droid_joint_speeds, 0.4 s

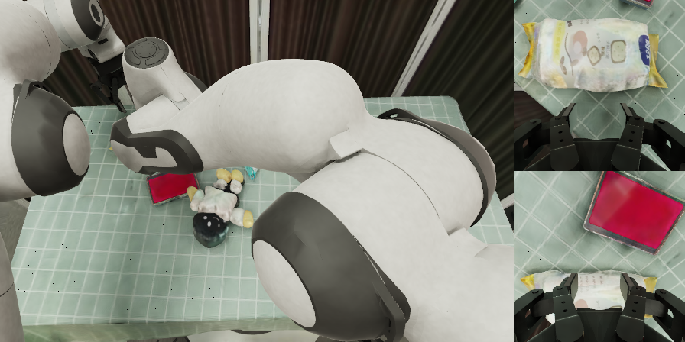R joints 29 46 14 -87 -12 144 136, 576 245 78, 14 16 -98, -72 70 1, 50. L joints 9 53 5 -67 -13 106 107, 695 364 82, -19 -18 -96, -71 70 1, 50. Camera 133 -2 756, 48 3 -88, 6 -100 0

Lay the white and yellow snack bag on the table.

[0.00, 0.00, 0.00, 0.00, 0.00, 0.00, 0.00, 0.41, -0.01, 0.01, 0.01, 0.01, -0.01, 0.00, 0.00, 0.41]
